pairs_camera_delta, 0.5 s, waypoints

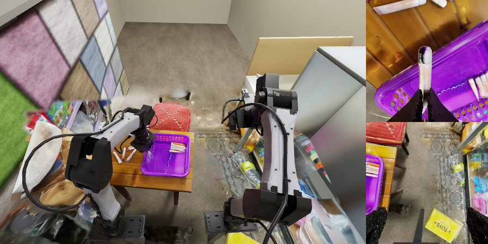R 231 9 652, -3 25 97, 100 -2 4, 94. L -176 134 816, 0 64 77, 61 -61 50, 7. Camera 810, 1 -64 -76

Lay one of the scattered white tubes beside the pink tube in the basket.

R: position x=+0 y=+0 z=+0 | L: position x=+129 y=+1 z=+41 rotation rx=-0.8 ry=-15.6 rz=-16.5 grip=-6
